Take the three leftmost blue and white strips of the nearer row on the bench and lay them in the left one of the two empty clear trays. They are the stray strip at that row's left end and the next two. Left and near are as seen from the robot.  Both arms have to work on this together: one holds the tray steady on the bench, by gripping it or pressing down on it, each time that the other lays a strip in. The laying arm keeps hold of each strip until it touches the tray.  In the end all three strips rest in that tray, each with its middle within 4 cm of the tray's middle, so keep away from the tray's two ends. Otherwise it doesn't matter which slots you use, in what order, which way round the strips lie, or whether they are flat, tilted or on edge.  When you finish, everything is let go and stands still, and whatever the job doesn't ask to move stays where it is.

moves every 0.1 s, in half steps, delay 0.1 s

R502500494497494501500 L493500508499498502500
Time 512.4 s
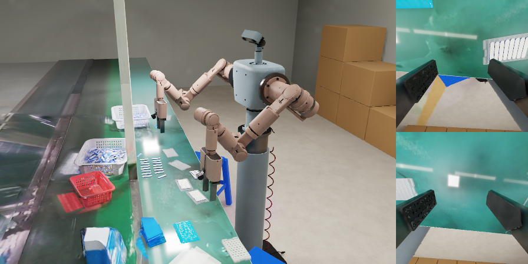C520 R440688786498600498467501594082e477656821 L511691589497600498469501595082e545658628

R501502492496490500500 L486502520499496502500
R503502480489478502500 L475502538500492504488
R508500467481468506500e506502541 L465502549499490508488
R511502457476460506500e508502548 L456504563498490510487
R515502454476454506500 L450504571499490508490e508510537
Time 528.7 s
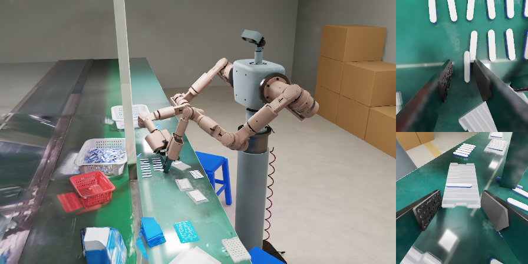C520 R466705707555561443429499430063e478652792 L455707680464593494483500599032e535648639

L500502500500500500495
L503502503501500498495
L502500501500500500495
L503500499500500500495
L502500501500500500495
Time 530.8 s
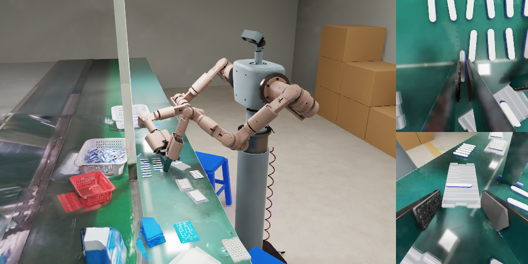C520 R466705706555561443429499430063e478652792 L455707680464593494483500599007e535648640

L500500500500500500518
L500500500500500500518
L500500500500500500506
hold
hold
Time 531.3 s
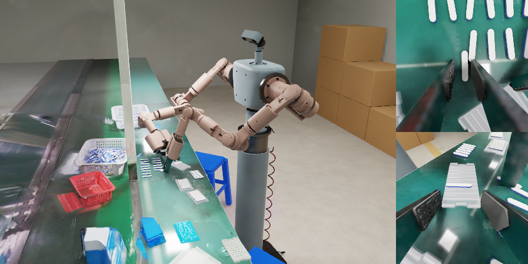C520 R466705706555561443429499430063e478652792 L455707680464593494483500599024e535648640

hold
L500500500500500500495
L500500500500500500495
L500500500500500500495
L500500500500500500495
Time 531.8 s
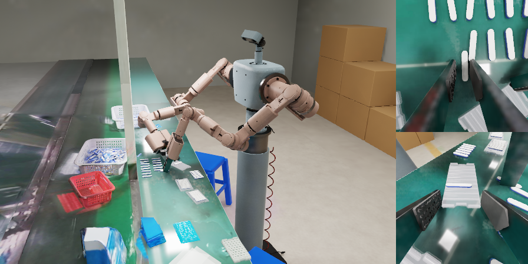C520 R466705706555561443429499430063e478652792 L455707680464593494483500599018e535648640

L500500500500500500495
L500500500500500500495
L500500500500500500495
L500500500500500500495
L500500500500500500495
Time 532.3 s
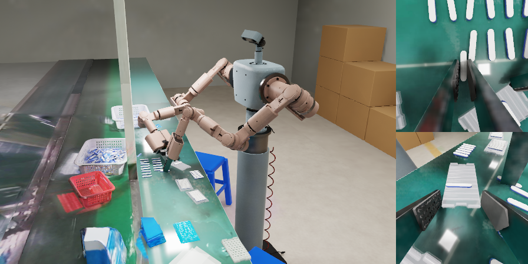C520 R466705706555561443429499430063e478652792 L455707680464593494483500599008e535648640

L500500500500500500495
L500500500500500500495
L500500500500500500495
L500500500500500500495
L500500500500500500507
hold
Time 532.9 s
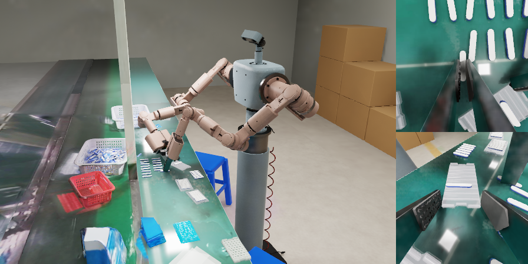C520 R466705706555561443429499430063e478652792 L455707680464593494483500599007e535648640

hold
hold
L503488503503498499500
L505476504503494497500
L519468518511482493500
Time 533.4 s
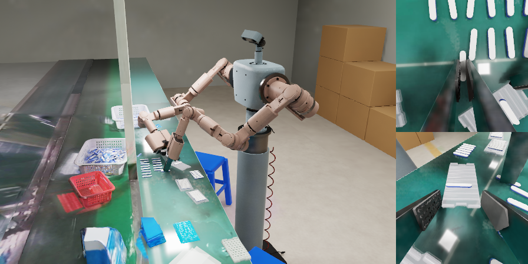C520 R466705706555561443429499430063e478652792 L457706680466594494481499598007e534647640

L533462531517472489500
L543470539520466486500
L546476543523460485500
L548488543524460486500
L551496542524462486500
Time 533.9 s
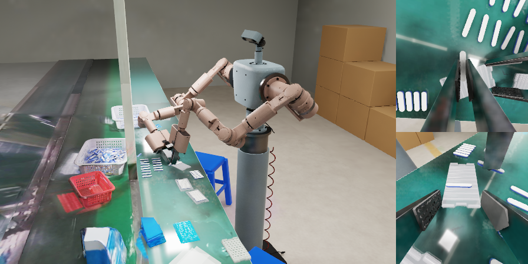C520 R466705706555561443429499430063e478652792 L467699690477597504447485583007e532642640

L544510537520468486500
L534522529517474489500
L518524515508488495500
L507522505
L502512501
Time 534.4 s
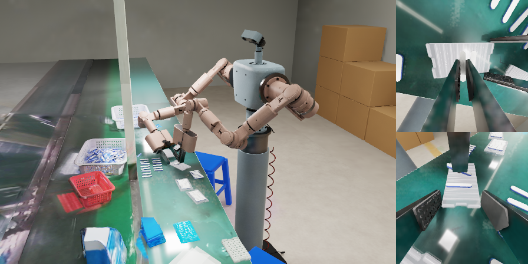C520 R466705706555561443429499430063e478652792 L475703698484598513431480570007e534646640

L500504500
hold
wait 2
L497504497
L495508492
L496508494
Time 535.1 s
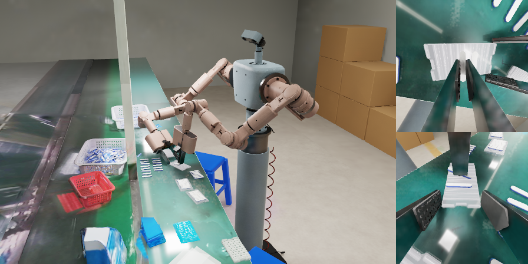C520 R466705706555561443429499430063e478652792 L475704697484598513432480570007e534646640

L497508497
L498508495
L500506496
L500504496
L499504497
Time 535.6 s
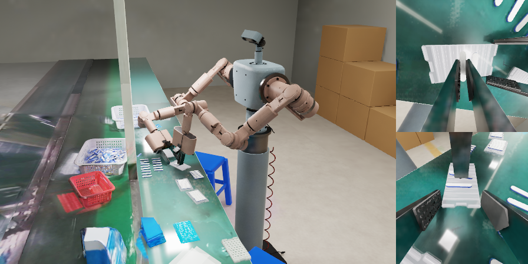C520 R466705706555561443429499430063e478652792 L474705697484598513432479570007e535647640

L499502497500498500514
L499502497500498500511
hold
hold
hold
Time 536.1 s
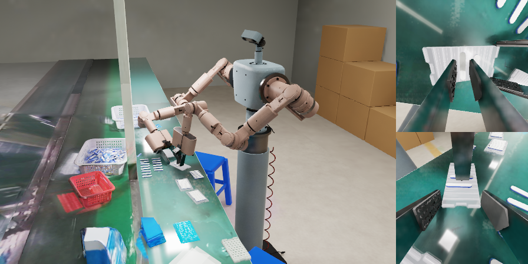C520 R466705706555561443429499430063e478652792 L474705697484598513431480570018e534646640

hold
L496486499499504502500
L491472495497506503500
L468466484488520510500
L447464476480534518500
L434472471475538523500
L429484468472540524500e492484505
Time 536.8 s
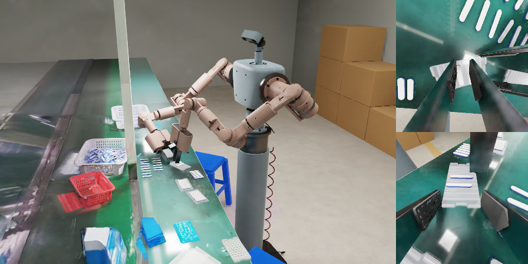C520 R466705706555561443429499430063e478652792 L465699692475597505451483586018e531641639

L430496466474542525505e501502503
L433504469475542523505
L442520472478536520500
L452532474481530517500e517532500
L476532485488516509500e524542517
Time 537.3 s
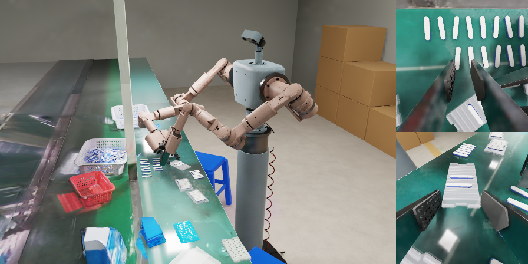C520 R466705706555561443429499430063e478652792 L447700683455589496489499599023e531641637

L499534497
L502516505
L502504501e506508507
hold
hold
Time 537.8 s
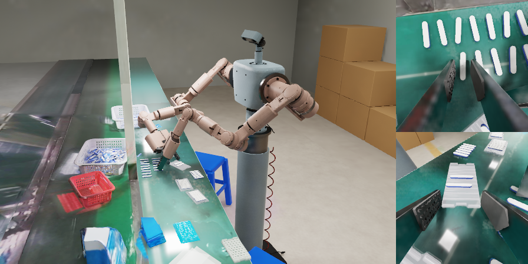C520 R466705706555561443429499430063e478652792 L447705683455589495489500599023e534646639

hold
hold
L499506502
L500510500
L500510500
L500508500e512514515
